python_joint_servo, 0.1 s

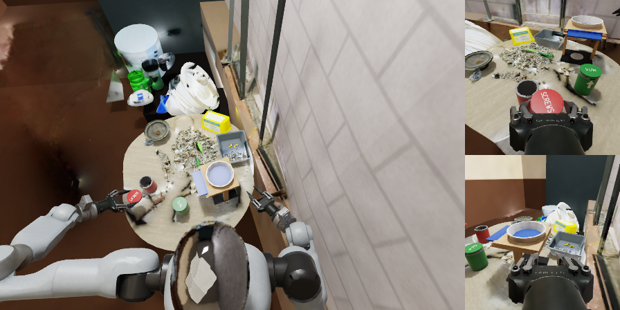R joints -109 70 41 137 10 -24 -33, 347 -131 210, 75 55 -37, 59 -81 0, 37. L joints 48 13 42 -92 -68 -27 41, 347 430 137, 48 -63 -62, -79 -61 1, 71. Camera -13 -34 1281, 45 -1 -89, -2 -100 1
right.servo_j([-1.908, 1.217, 0.717, 2.395, 0.167, -0.415, -0.576])
right.gripper.move(0.037)
left.servo_j([0.846, 0.231, 0.734, -1.599, -1.179, -0.463, 0.720])
left.gripper.move(0.071)

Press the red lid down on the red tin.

right.gripper.move(0.036)
left.servo_j([0.837, 0.208, 0.709, -1.587, -1.169, -0.430, 0.724])
left.gripper.move(0.030)
